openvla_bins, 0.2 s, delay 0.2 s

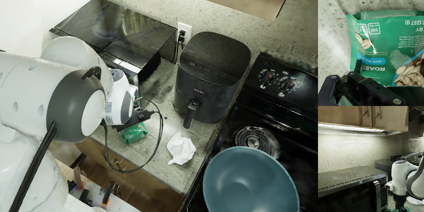R -134 85 982, 4 54 84, -90 39 -20, 87. Camera 900, 0 -54 -84

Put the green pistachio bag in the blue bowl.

132 142 119 122 129 126 254
